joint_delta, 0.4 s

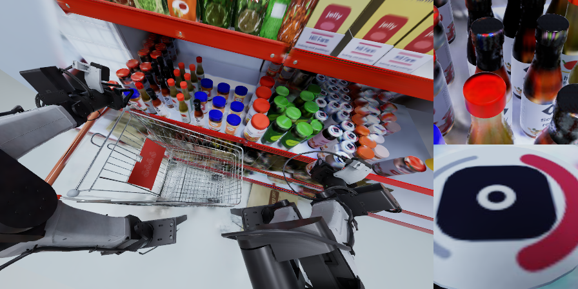R joints -79 49 12 7 -38 -16, 151 -461 119, 74 -55 -39, -62 -79 -6, 57. L joints 20 103 69 6 44 21, 498 288 200, 84 -43 -34, -46 -89 -1, 53. Camera 57 1 555, 44 -10 -89, -12 -99 6

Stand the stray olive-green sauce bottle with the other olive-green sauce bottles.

R500499504529510500459 L502513508498486497501
